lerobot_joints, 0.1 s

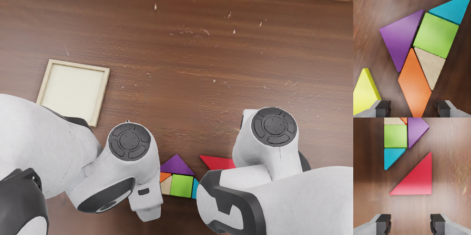R joints -16 5 24 -159 -8 163 -29, 377 -156 102, -1 0 -100, 100 -1 -1, 43. L joints -2 19 -14 -156 32 172 66, 344 68 39, -1 0 -100, -93 -37 1, 47. Camera 149 -34 1020, 34 4 -94, 12 -99 0
{"right_j1.pos": -15.6, "right_j2.pos": 5.4, "right_j3.pos": 23.9, "right_j4.pos": -158.6, "right_j5.pos": -7.9, "right_j6.pos": 162.9, "right_j7.pos": -28.7, "right_grip.pos": 55, "left_j1.pos": -1.8, "left_j2.pos": 19.2, "left_j3.pos": -14.4, "left_j4.pos": -155.6, "left_j5.pos": 32.4, "left_j6.pos": 172.4, "left_j7.pos": 65.8, "left_grip.pos": 60}

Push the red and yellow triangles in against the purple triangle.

{"right_j1.pos": -14.7, "right_j2.pos": 10.1, "right_j3.pos": 19.9, "right_j4.pos": -157.6, "right_j5.pos": -15.5, "right_j6.pos": 166.6, "right_j7.pos": -24.9, "right_grip.pos": 48, "left_j1.pos": 11.4, "left_j2.pos": 13.2, "left_j3.pos": -21.3, "left_j4.pos": -159.0, "left_j5.pos": 29.4, "left_j6.pos": 170.0, "left_j7.pos": 83.0, "left_grip.pos": 54}
